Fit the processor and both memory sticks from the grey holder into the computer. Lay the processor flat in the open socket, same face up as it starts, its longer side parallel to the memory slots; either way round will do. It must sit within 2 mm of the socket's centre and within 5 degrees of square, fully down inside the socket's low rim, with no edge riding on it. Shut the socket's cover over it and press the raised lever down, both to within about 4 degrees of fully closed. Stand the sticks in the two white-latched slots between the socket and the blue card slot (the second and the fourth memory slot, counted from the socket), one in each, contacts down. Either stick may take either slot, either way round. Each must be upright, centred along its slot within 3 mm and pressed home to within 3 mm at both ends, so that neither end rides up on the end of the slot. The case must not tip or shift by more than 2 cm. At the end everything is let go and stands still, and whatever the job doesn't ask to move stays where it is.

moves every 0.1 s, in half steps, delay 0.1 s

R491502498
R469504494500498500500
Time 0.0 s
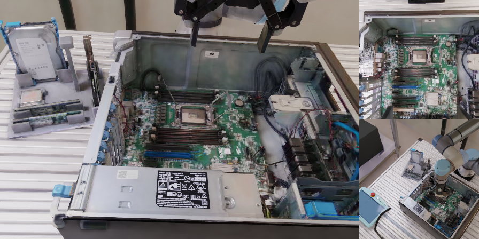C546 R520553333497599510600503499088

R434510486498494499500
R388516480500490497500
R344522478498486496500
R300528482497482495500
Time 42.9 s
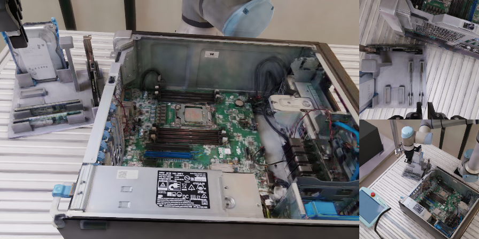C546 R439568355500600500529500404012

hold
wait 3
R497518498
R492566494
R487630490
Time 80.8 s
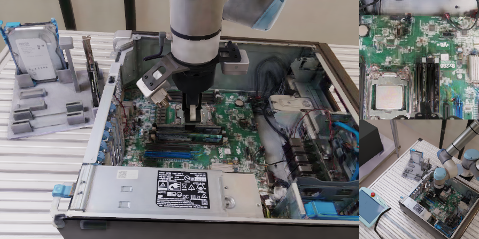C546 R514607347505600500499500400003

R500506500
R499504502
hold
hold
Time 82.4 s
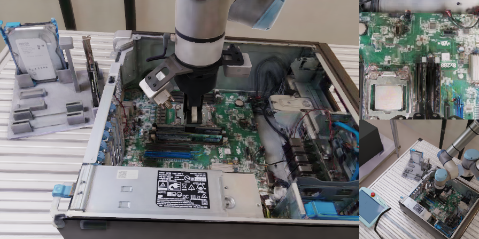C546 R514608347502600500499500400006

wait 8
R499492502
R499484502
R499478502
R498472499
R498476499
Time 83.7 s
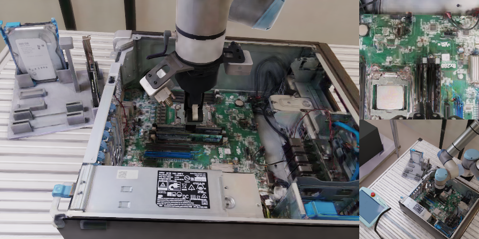C546 R514607347502600500499500400006

R498484499
R498490499
R498494499
hold
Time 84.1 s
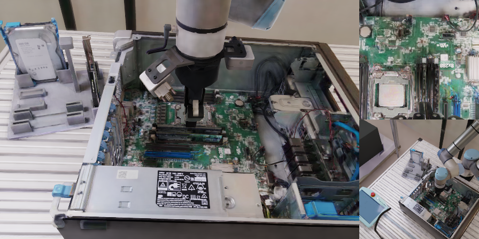C546 R514605347502600500499500400006

hold
hold
hold
R498492493500500500540
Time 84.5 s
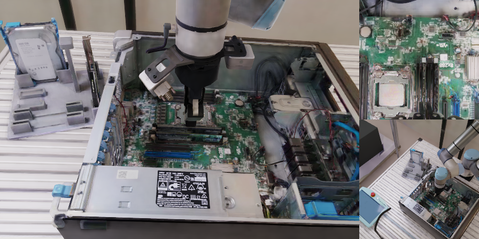C546 R514604347502600500499500400006

R496482486500500500540
R495472481499500502540
R493466477499500502540
R494462475499500502540
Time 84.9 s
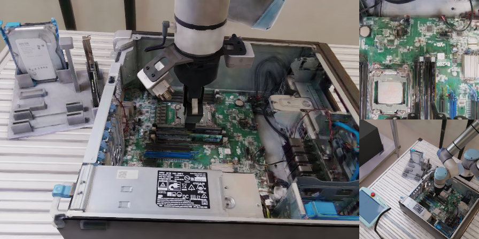C546 R513602346502600500499500400026

R493462474500500500540
R493462474500500500540
R493460474502500501540
R494460472502500501532
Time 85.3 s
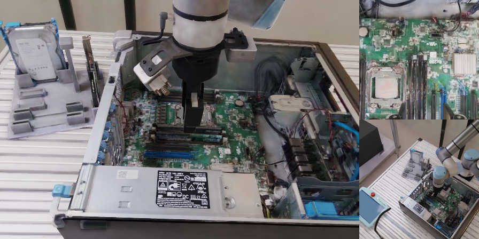C546 R512598342502600500499500400063

R494460472500500503518
R494460472500500503505
R493462474
R493462474
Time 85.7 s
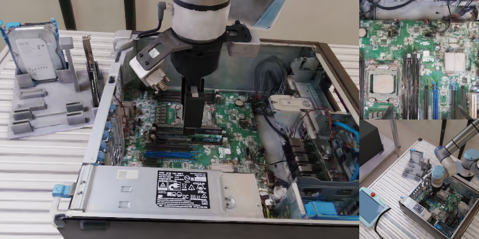C546 R511593339501600500499500400088

R493462474
R493462474
R494462472
R494462475
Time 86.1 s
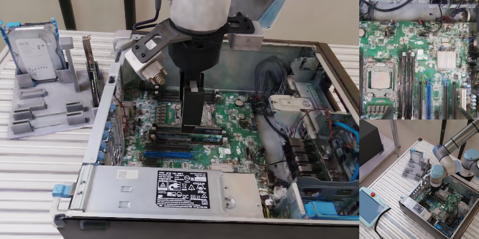C546 R510588336500600500499500400088

R495460478
R495458483
R499456489
R499454494
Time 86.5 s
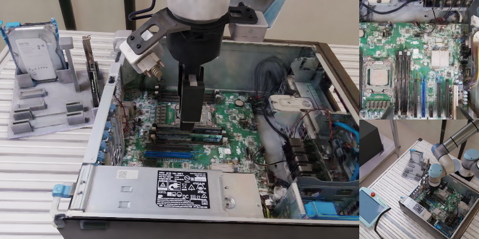C546 R509583333500600500499500400088

R501452496
R501452498
R503452500
R503462500
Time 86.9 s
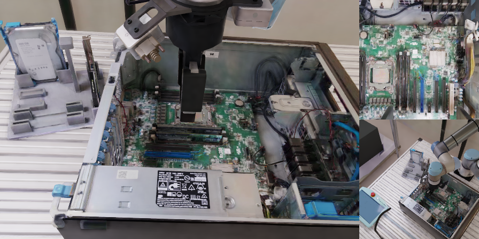C546 R509577333500600500499500400088

R502474501
R502486501
R502494501
hold
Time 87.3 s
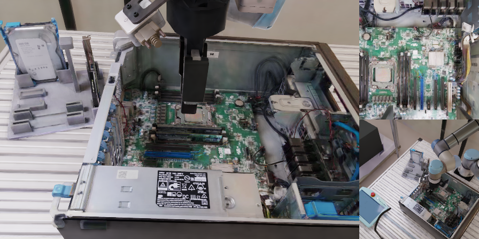C546 R509574333500600500499500400088

hold
hold
hold
hold
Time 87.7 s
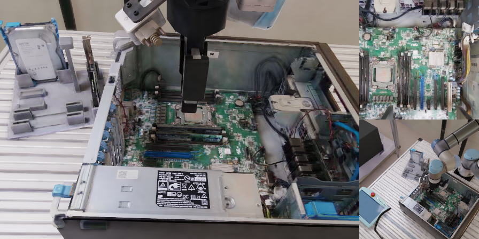C546 R509574333500600500499500400088

hold
hold
hold
hold
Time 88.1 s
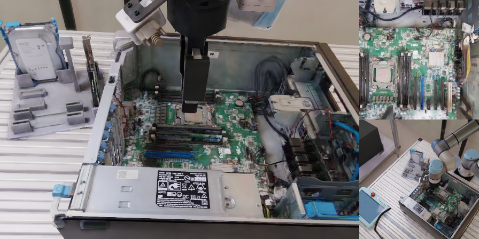C546 R509574333500600500499500400088

hold
hold
hold
hold
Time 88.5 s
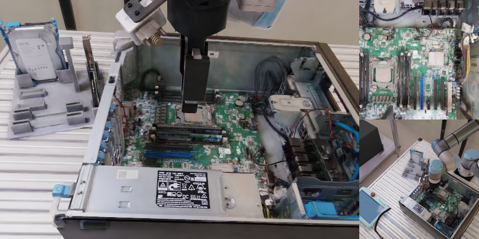C546 R509573333500600500499500400088

done
